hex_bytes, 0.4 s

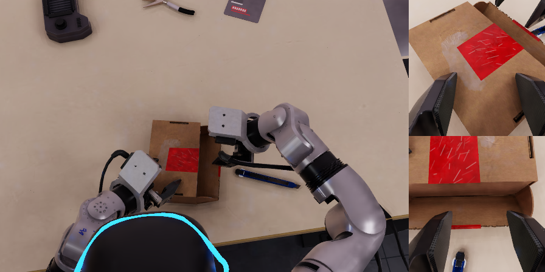R 33 752 293, -63 78 2, 7 3 100, 51. L -65 750 245, 57 55 62, 74 -1 -67, 56. Camera 815, 1 92 39, 100 -1 0

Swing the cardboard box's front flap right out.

81680181080780F7F65D38018058027FC7F98024F5
